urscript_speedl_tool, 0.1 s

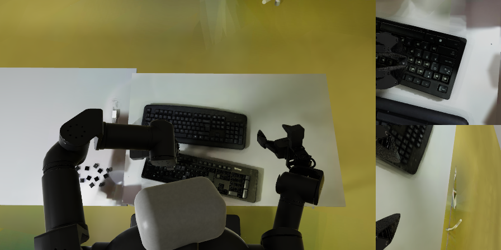R 323 1180 406, -21 59 78, 97 2 24, 92. L -75 1253 276, 2 100 0, -4 0 100, 14. Camera 1301, -1 94 33, 100 1 0

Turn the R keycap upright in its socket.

speedl(in_tool([0.000, 0.000, 0.000, 0.00, 0.00, 0.00]), a=5) # right
rq_move(0) # right
speedl(in_tool([0.002, -0.007, 0.028, 0.06, 0.01, 0.59]), a=5) # left
rq_move(255) # left
